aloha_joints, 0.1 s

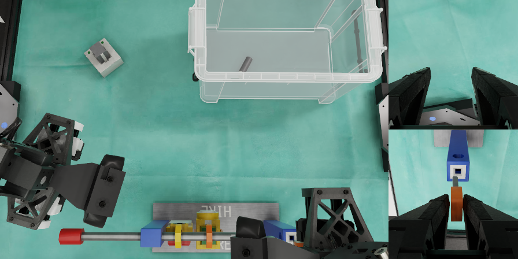R joints 31 5 1 1 85 31, -205 -148 227, -2 1 -100, 100 1 -2, 9. L joints -22 -12 31 1 71 -7, -104 210 158, 2 1 -100, -96 26 -1, 39. Camera -132 2 687, 19 1 -98, 1 -100 -1
[-0.385, -0.206, 0.542, 0.014, 1.233, -0.127, 0.61, 0.547, 0.085, 0.009, 0.017, 1.475, 0.541, 0.14]

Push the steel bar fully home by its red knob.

[-0.569, -0.130, 0.377, 0.016, 1.308, -0.473, 0.62, 0.547, 0.085, 0.009, 0.017, 1.475, 0.541, 0.00]
